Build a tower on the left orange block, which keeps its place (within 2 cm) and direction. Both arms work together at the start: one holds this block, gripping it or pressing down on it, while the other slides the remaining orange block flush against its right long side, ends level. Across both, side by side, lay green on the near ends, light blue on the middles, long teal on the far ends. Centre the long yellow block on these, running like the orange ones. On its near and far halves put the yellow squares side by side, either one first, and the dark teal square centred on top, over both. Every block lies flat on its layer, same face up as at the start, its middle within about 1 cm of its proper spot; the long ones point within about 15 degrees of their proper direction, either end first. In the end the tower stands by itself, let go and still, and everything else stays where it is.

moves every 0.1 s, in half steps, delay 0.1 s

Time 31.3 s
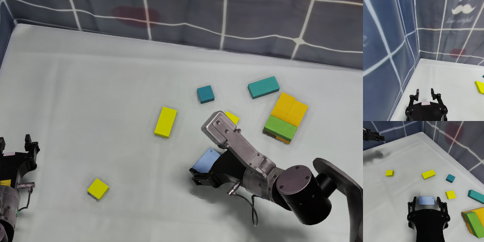C569 R511757332446570546565500576070e601696246 L421745336490550586599500511042e405711203

hold
R499512504
R497526508
R496532502
R497528498
R498520496
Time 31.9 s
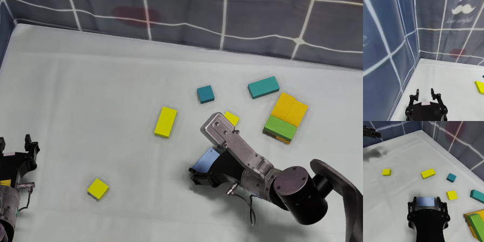C569 R511761333446570547566500576070e600698246 L421745336490550586599500511042e405711203

R497512498
R498504499498500499480
R498500499498500499480
R497498500500500500487
R497498500500500500491
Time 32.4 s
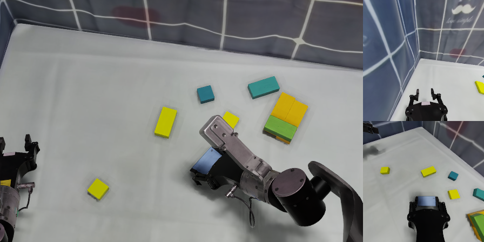C569 R511763333447571546566500575059e599698246 L421745336490550586599500511042e405711203

R497498500500500500491
R497498500500500500491
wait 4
R500482500
R500464500
R514446511502510501490
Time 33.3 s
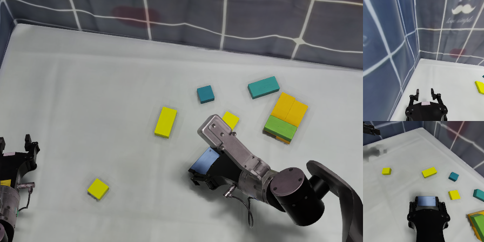C569 R510760333447571546565500576059e599698245 L421745336490550586599500511042e405711203

R528438519502520501490
R550454530502542501490
R566474539500558500490
R570494537499562502490
R568498539500564503490
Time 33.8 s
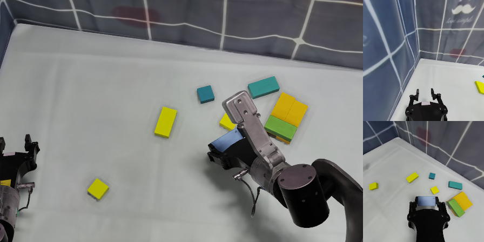C569 R524749342470570564590499543059e596703242 L421745336490550586599500511042e405711203

R570504537499566502490e427564477
R570506540498566503490e414560488
R568508539499568504490
R570508540499568504490
R561510536498560503490
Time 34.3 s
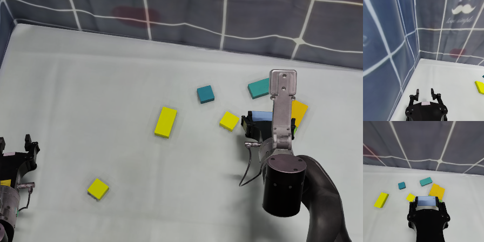C569 R542749352509570571599499489059e580714240 L421745336490550586599500511042e405711203

R559512535499554502490
R541518526500538500490
R527526518500524500490
R514518508500512500490
R508506503e487502500
